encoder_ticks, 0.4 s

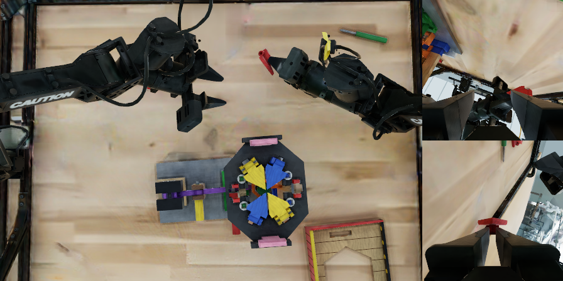R joints -29 98 26 46 4 79, 203 -107 78, 48 76 -44, 5 48 88, 7. L joints 28 107 59 6 29 -1, 141 6 106, -13 -81 -58, 94 9 -34, 50. Camera 3 -4 870, 5 3 -100, 0 -100 -3
1721,3159,2342,2573,2090,2945,7,2361,3263,2716,2117,2376,2039,50

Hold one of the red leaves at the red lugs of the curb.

1715,3166,2342,2605,2018,3036,0,2339,3265,2649,2251,2331,2101,50
